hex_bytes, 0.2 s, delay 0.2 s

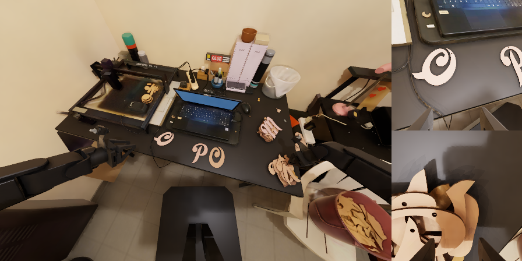R 511 597 159, -8 100 -2, 98 8 19, 34. L -267 441 185, 53 59 61, 83 -22 -51, 38. Base. Camera 644, 1 86 50, 100 -1 0

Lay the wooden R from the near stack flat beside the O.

801801806800800800A4F7F87EB7FE80B7FC8019CF800800800
